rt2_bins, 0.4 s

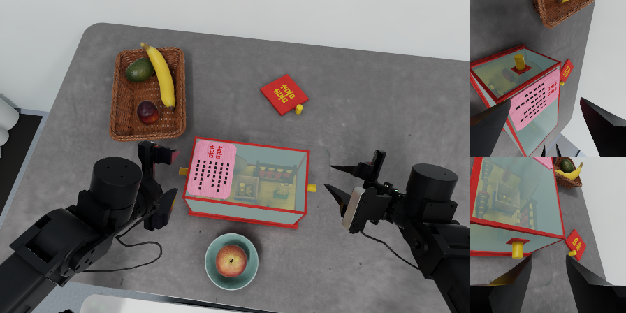R 368 -180 167, 53 65 -54, 78 -11 62, 40. L 327 143 208, 68 -31 -67, 69 -5 72, 83. Camera 144 5 765, 38 4 -92, 11 -99 0

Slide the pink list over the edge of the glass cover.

0 149 129 132 131 149 104 137 108 101 135 147 113 125 10
